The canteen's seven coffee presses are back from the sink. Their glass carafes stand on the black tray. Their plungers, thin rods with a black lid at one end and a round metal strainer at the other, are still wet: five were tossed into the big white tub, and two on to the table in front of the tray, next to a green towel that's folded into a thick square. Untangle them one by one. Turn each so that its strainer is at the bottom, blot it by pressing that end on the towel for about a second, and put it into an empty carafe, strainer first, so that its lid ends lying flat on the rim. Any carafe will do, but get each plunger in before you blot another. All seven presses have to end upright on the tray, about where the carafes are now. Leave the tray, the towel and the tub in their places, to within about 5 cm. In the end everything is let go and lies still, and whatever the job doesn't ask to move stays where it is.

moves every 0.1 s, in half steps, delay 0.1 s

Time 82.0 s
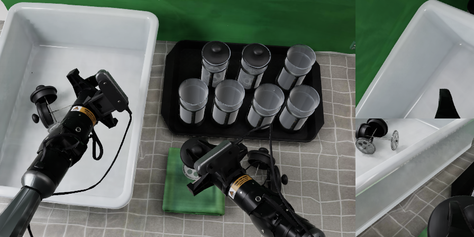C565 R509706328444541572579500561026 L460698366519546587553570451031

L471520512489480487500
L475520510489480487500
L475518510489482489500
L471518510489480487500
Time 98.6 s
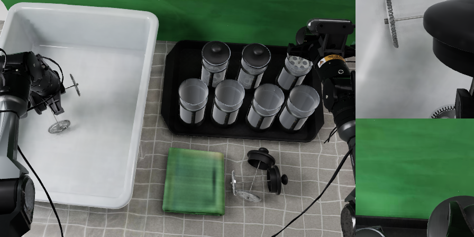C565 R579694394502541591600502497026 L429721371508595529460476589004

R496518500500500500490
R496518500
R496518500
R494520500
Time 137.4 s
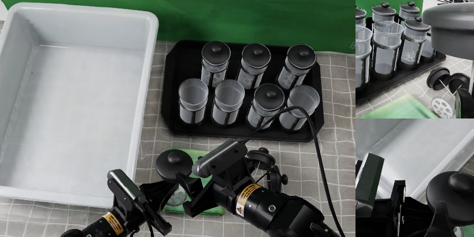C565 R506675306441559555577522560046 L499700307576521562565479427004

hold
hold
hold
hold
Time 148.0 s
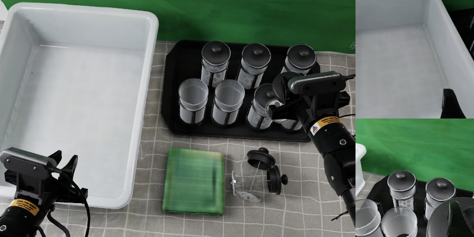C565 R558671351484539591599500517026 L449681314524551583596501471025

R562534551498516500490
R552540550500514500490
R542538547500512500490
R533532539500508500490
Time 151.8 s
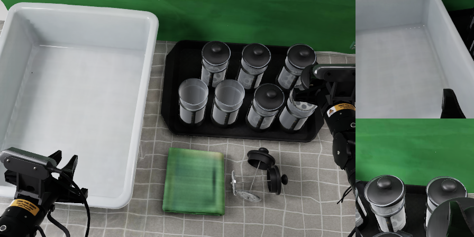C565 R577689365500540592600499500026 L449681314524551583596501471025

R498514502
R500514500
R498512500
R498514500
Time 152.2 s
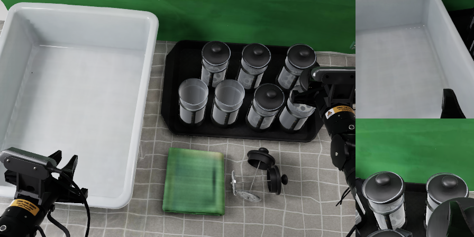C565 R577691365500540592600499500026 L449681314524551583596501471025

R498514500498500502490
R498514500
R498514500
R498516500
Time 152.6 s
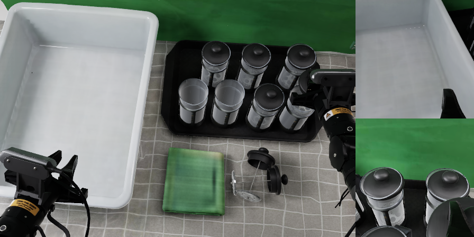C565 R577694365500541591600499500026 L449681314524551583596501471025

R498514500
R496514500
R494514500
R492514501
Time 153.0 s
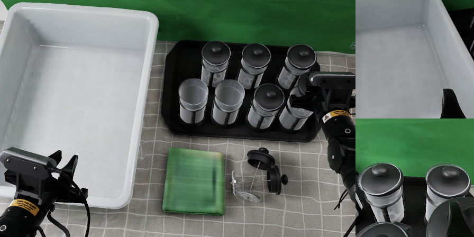C565 R577696365501541591600500499026 L449681314524551583596501471025

R494514500
R494516500498498500490
R494514500
R494514500
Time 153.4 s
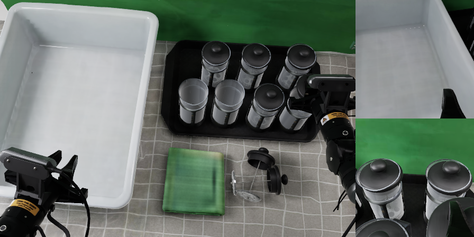C565 R577699365501541591600500499026 L449681314524551583596501471025

R494516500
R494516500
R494516500
R494518500
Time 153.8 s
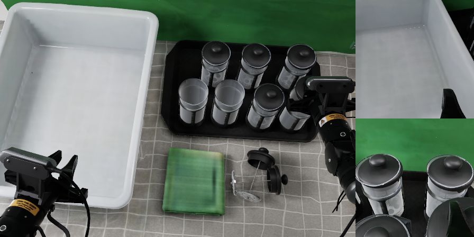C565 R577701365500542591600500500026 L449681314524551583596501471025

R494516500
R494516500
R494516500
R494514499
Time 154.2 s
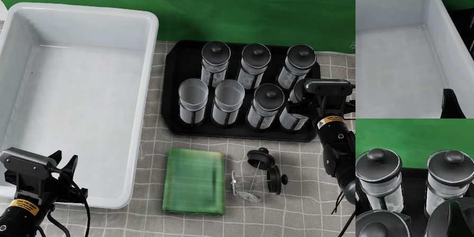C565 R577704365500542591600500500026 L449681314524551583596501471025

R494514499
R494516500
R494516500
R494518500
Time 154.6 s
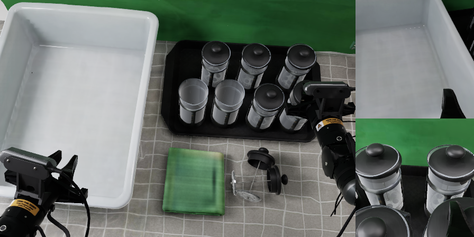C565 R577706365500542591600500500026 L449681314524551583596501471025

R494516500
R494514500
R494516500
R494516500
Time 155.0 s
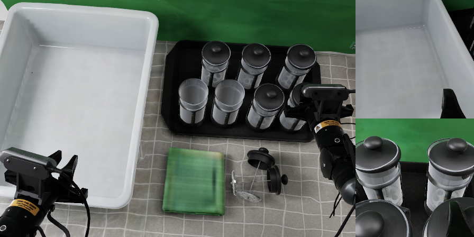C565 R577709365500542591600500500026 L449681314524551583596501471025

R496514500
R494514500
R494516500
R496514500
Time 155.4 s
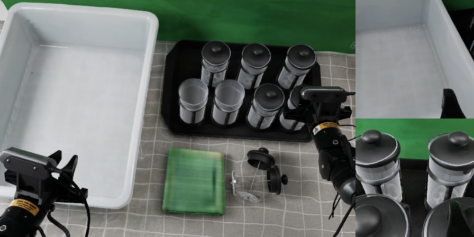C565 R577712365500542591600500500026 L449681314524551583596501471025

R494508500
R494504500
R494502499
R494502499
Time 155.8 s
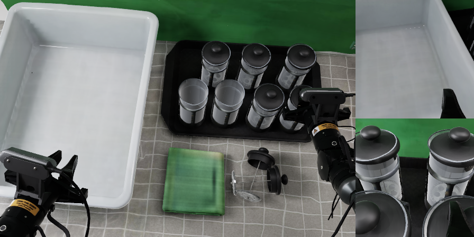C565 R577713365500542591600500500026 L449681314524551583596501471025

R494502499
R494502499
R494502499
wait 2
R498502498500500500522
R500502500500500500522
R500502500500500500518
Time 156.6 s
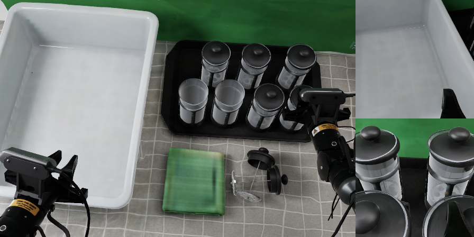C565 R577713365500542591600500500036 L449681314524551583596501471025

hold
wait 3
R499488490
R496476480498500502500
R483464459490498505500
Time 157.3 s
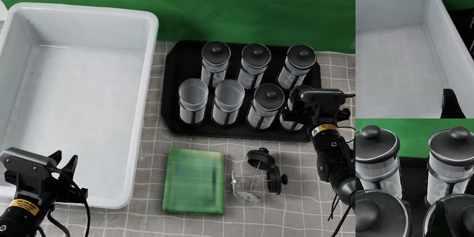C565 R577713364500542591600500500046 L449681314524551583596501471025

R469454442483496509500
R472466450485498509500
R465480445477498512500
R459486437471498514500
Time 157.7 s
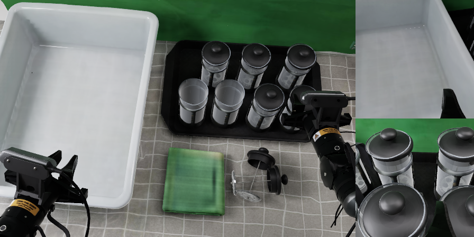C565 R573707357497547588600504501046 L449681314524551583596501471025

R461488443473500512500
R459492443471504514500
R457498443467506515500
R454514448461506513500
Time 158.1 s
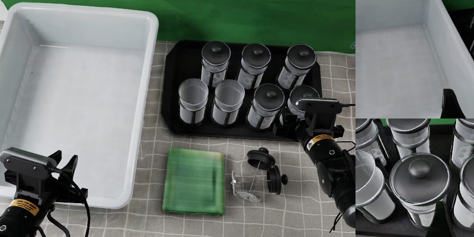C565 R566707348493561579599512500046 L449681314524551583596501471025

R454526456459508511500
R455536464458512507475
R455546466456516506475
R459550465456518502486
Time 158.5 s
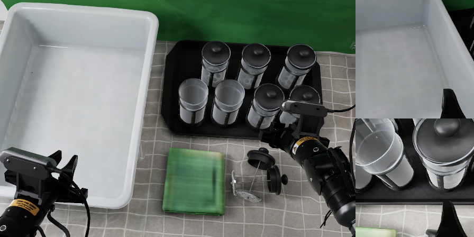C565 R558712341491576564598517492030 L449681314524551583596501471025

R465548463456520498500
R471542460459522493500
R477536462463522491500
R486524471473518490500
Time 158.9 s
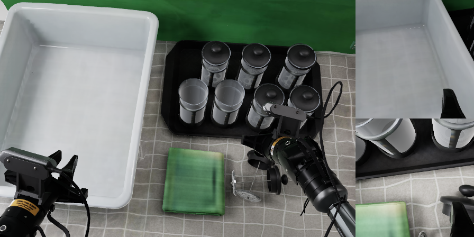C565 R550720335497589545597514479022 L449681314524551583596501471025

R492516475479518490500
R494512476483516489500
R496510478483516489500
R498508480485514489500
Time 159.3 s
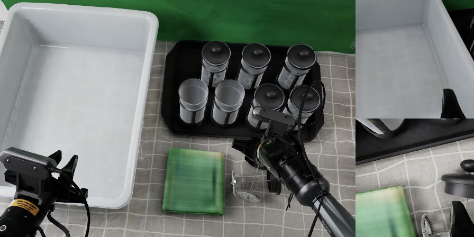C565 R548723330504594534595507470022 L449681314524551583596501471025

R501504486489512491500
R501502486491510491500
R501502486491510491500
R501502484489512489500
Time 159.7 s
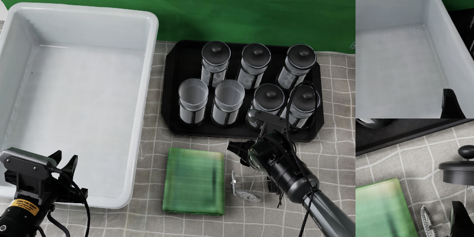C565 R546725328509596528593502464022 L449681314524551583596501471025

R503502486491512489500
R505500492493508493500
R508496495498504494500
R508494499
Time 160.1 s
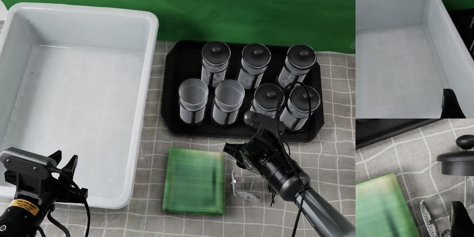C565 R545726326513596524592497460022 L449681314524551583596501471025

R508494499
R508494499
R506496500
R504496500
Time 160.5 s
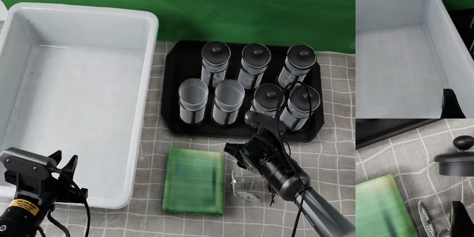C565 R546725326514596524592496460022 L449681314524551583596501471025

hold
hold
hold
hold
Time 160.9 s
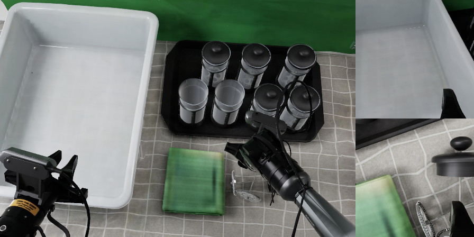C565 R546725326515596524591495460022 L449681314524551583596501471025

R502518498494502497500
R506534496488502495500
R509552493481500492500
R511562493479500492500
R510560495485500493500
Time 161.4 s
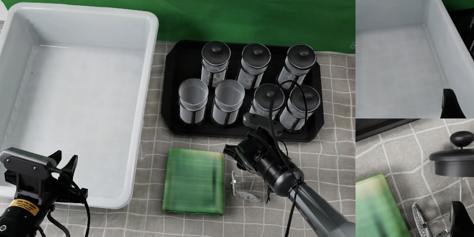C565 R547731326519597518591490460022 L449681314524551583596501471025

R512552497490500497500
R510546501
R512546503
R512542503
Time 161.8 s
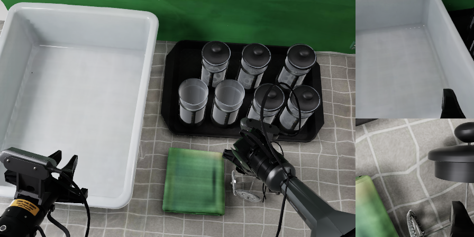C565 R548738325521597512591485461022 L449681314524551583596501471025

R512538501
R512530501
R510526501
R510518499
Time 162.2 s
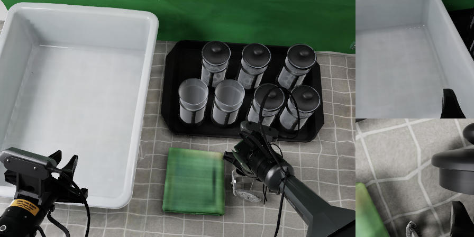C565 R549743326521597512591485461022 L449681314524551583596501471025

R510514499
R510510497
R508508497
R508508497
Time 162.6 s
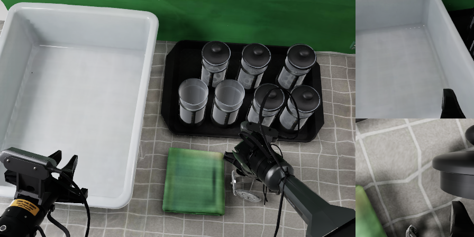C565 R549744326521597512591485461022 L449681314524551583596501471025

R508508497
R506508498
R504504500
R502502500500500500478
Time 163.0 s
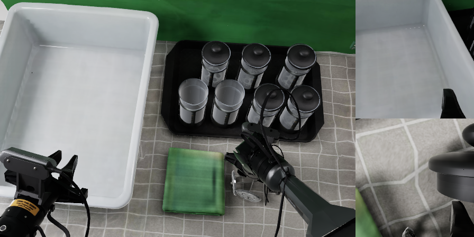C565 R550744325521597511591485461022 L449681314524551583596501471025

R500500500500500500478
R500500500500500500491
hold
hold
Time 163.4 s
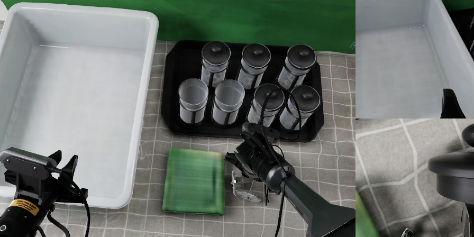C565 R550745325521597511591485461003 L449681314524551583596501471025

hold
R500488500
R500474500
R500454500
R498434502504500502498
R496410504510500505498
R494400502515500507498
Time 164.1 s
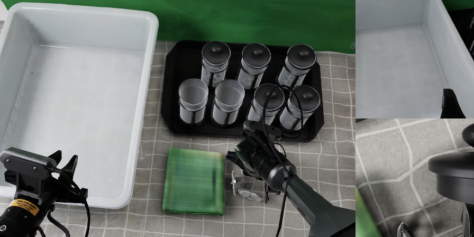C565 R550740325522597512591484461003 L449681314524551583596501471025

R494404500515500509498
R494412497515500507498
R492438497510500505498
R492462499506500505498
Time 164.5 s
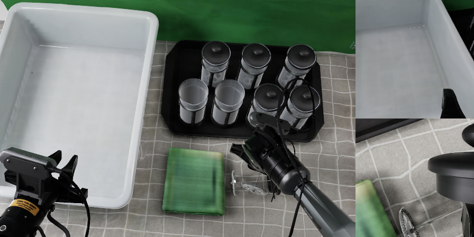C565 R551728326520596518591489459003 L449681314524551583596501471025

R492476501
R492480501
R490480501
R490480501
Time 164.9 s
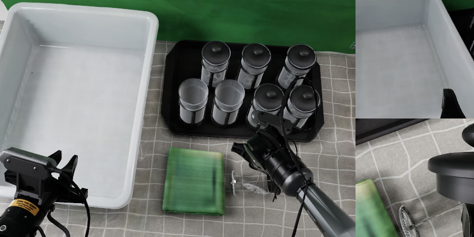C565 R551726326519596519591490459003 L449681314524551583596501471025

R492484501
R494490499
R496496498
hold
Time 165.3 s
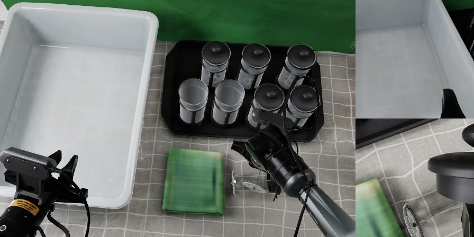C565 R550724326518596520591492459003 L449681314524551583596501471025

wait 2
R482480505504492504498
R465462513509486509498
R449442516513478513498
R443434517515476515498
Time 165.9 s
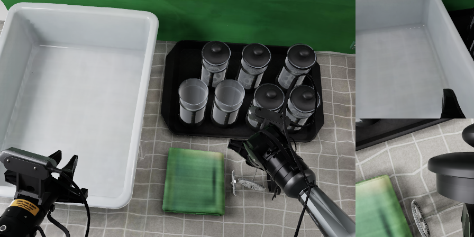C565 R547720327514596524593496463003 L449681314524551583596501471025

R443434513515476517498
R445432511515476517498
R444432507517474517498
R446434506517476515498
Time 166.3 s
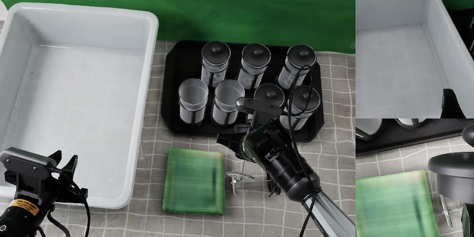C565 R537709329502594533597507476003 L449681314524551583596501471025

R436438507519472516498
R429442510524468518498
R445460509519474514498
R439480511521474516498
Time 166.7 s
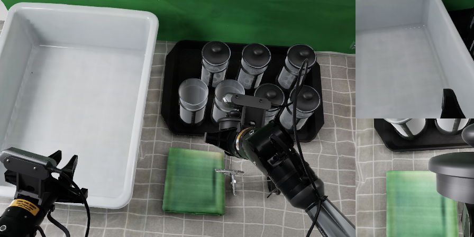C565 R528700329488591540598516492003 L449681314524551583596501471025

R431494512524470518498
R417506511530466520498
R412514507532464521498
R414514503534466521498 L518500502496508498522
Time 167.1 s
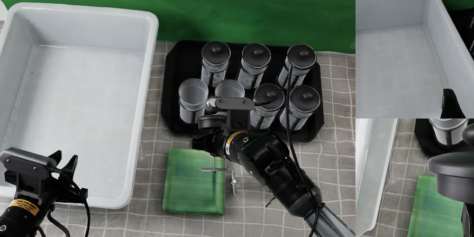C565 R517699330473584548596525511003 L449681314524551583596501471025

R418510501536468523498 L537502505492514497522
R426504498538470523498 L563496507489526493511
R431498496540474523498 L583500511485534491500
R454494498530482518498 L569504508487528493500
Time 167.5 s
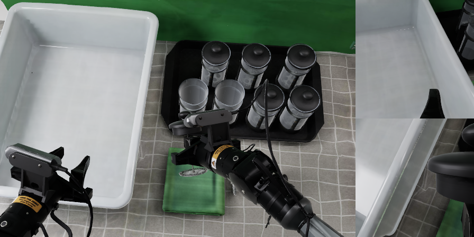C565 R505702329455571555589531533003 L454680315532552579593497464047

R461492495532486517498 L573502506487530491500
R465490493534486519498 L581498507487532491500
R471492494529490516498 L569498506489528493500
R477488494533492515498 L573496504489528491500
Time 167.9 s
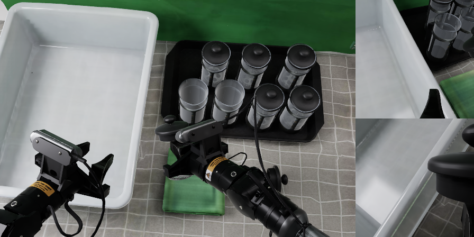C565 R498702328444557560582532547003 L465679316547554570586490450047

R483484491538494517498 L581494503489532487500
R487486491533496513498 L568494502491528489500
R495484490535498511498 L568492502493528489500
R501482490535500509498 L568490502493526489500
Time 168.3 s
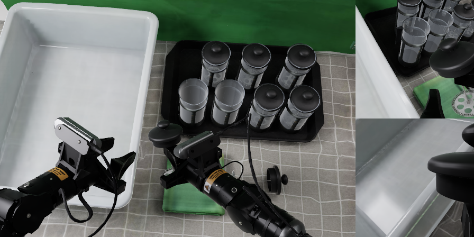C565 R495701326438543565578529555003 L476678317559554560577483439047

R507482491533502511498 L568488502495526488500
R506484496525502508498 L550492502495520490500
R512484495525504508498 L542496501495518492500
R515484493527504506498 L538494499497516492500
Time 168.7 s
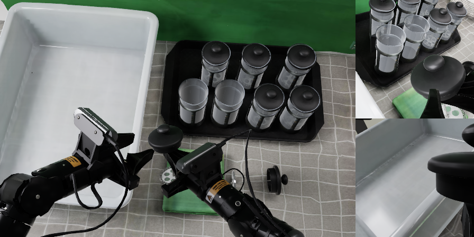C565 R495700324436531570577524559003 L484676318568552552569477431047

R519484492527506506498 L536494501497514492500
R517484493525506506498 L532496499498512494500
R514486495521504506498 L526498500496510496500
R516486495518504504498 L520500498496508498500
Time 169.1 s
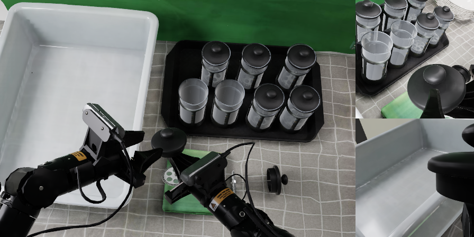C565 R497699322437522574577518561003 L489675318573549548564474428047

R518488495518506504498 L514502499498506498500
R517488493520506502498 L512504497498506498500
R519488492518506502498 L510506497
R516490497512504503498 L508506499
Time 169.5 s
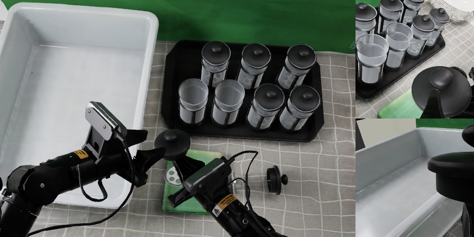C565 R499697321438515577578514561003 L490674318574548546563474427047

R510492499508502503498 L508508499
R506494500506502503498 L506508500
R506496500 L504504500
R506496500
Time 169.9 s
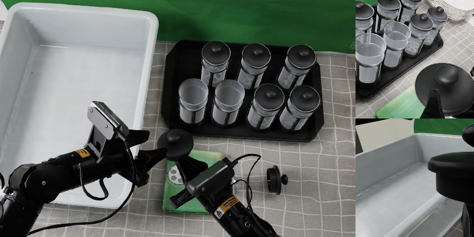C565 R500696321438512578579513560003 L491675318575548545562473426047

R506498500
hold
hold
hold
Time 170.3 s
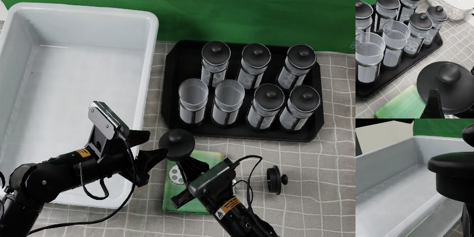C565 R500696321439511578579512560003 L491675318575549545562473426047

hold
hold
hold
L513510511
L528520522
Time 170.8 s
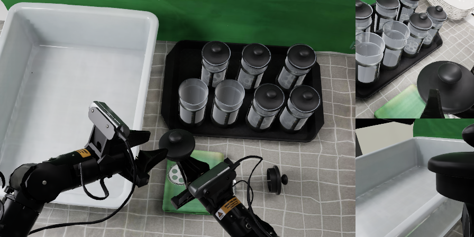C565 R500696321439510578579512560003 L491675318575549544561473426047

L541528531
L543530539
L537524535504494498500
L529518530504494498500
